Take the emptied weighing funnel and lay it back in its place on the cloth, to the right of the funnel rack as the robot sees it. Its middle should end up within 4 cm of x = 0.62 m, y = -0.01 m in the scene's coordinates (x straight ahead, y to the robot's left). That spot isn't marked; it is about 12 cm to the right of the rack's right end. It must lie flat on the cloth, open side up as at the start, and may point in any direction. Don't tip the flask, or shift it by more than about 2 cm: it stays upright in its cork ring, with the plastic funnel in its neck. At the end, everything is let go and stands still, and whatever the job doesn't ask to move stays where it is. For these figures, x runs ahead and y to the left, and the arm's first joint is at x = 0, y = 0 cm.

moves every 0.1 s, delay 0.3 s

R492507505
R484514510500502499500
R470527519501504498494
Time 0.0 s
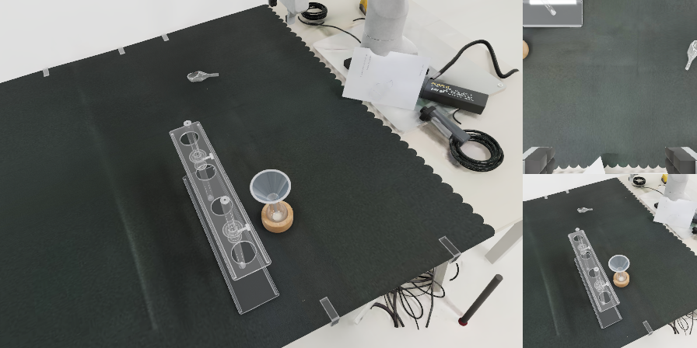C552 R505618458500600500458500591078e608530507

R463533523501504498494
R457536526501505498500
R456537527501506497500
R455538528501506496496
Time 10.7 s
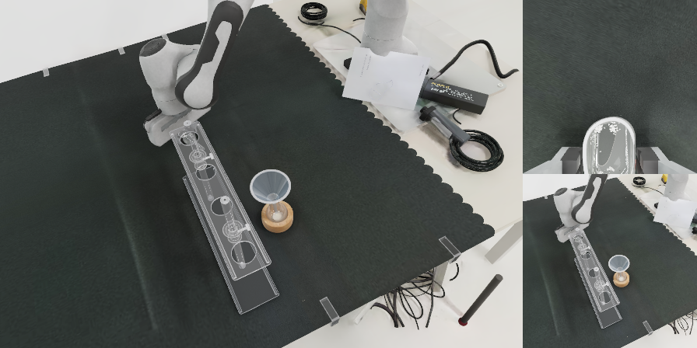C552 R434696436507600494568500573049e517568460

R500498500
R500498500
R500498501
R500492501500500500529
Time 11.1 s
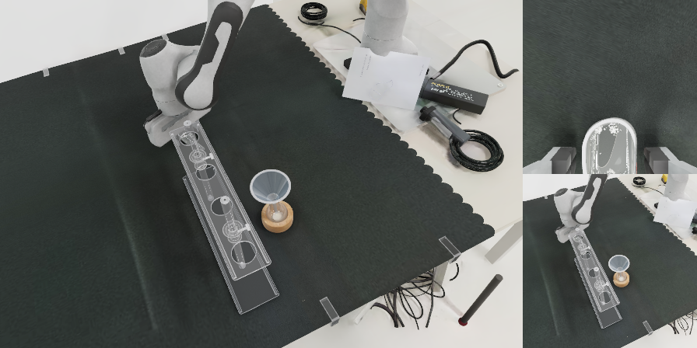C552 R434696435507600494568500573048e517567460

R500485501500500500529
R499472502500500500518
R499464503
R499461503
R500463503
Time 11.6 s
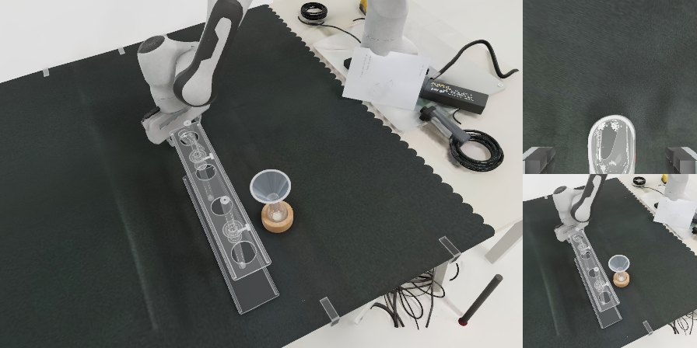C552 R434691436507600494568500573079e519564461

R501473503
R501479502
R501491502
R501497501
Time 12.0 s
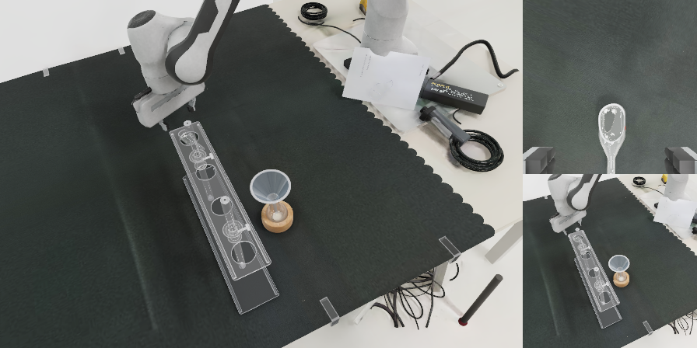C552 R433676436507600494568500573077e523557463

hold
hold
hold
hold
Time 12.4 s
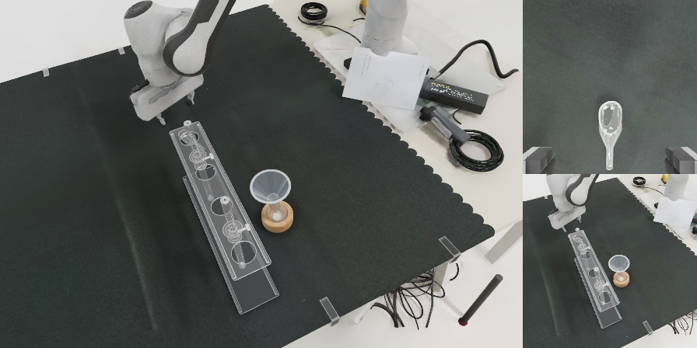C552 R433673437507600494568499573077e524555464

hold
hold
hold
hold
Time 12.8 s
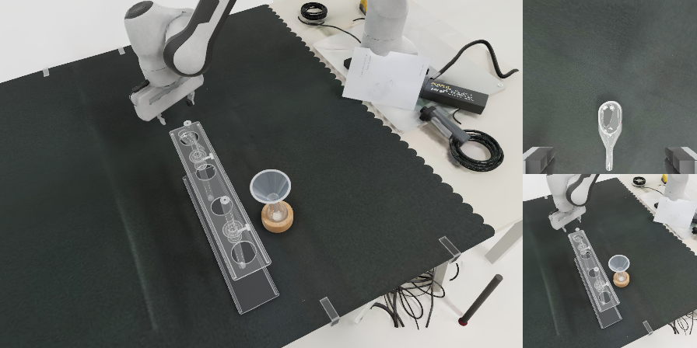C552 R433673437507600494568500573077e524555464

hold
hold
hold
hold
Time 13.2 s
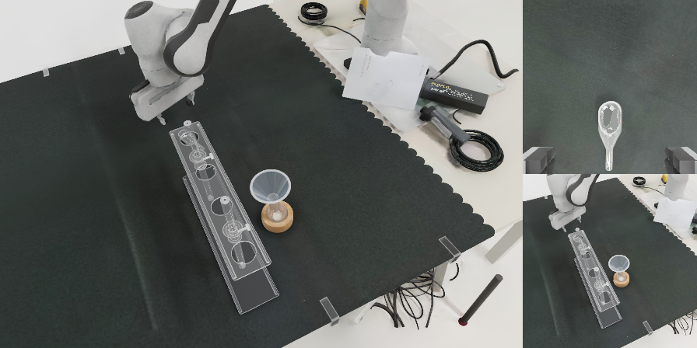C552 R433673437507600494568500573077e524555464

hold
hold
hold
hold
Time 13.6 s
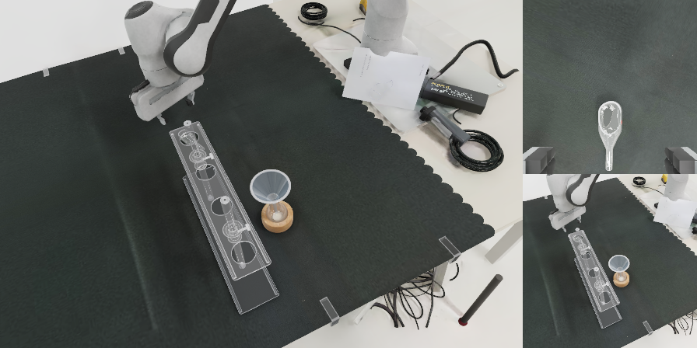C552 R433673437507600494568500573077e524555464

done
